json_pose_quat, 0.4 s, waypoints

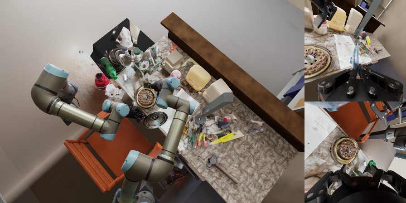R 600 93 226, -20 49 -85, -59 63 50, 88. L 427 -43 207, 46 -60 -65, -38 -80 47, 7. Camera 319 -220 1381, 19 19 -96, 72 -70 0
{"right": {"position": [0.600, 0.093, 0.226], "rotation": [0.010, 0.330, -0.904, -0.273], "gripper": 0.088}, "left": {"position": [0.427, -0.043, 0.207], "rotation": [0.295, 0.902, -0.112, 0.294], "gripper": 0.007}}

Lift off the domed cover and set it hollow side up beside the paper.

{"right": {"position": [0.589, 0.096, 0.213], "rotation": [0.009, 0.382, -0.902, -0.199]}, "left": {"position": [0.437, -0.057, 0.179], "rotation": [0.379, 0.855, 0.109, 0.336], "gripper": 0.000}}
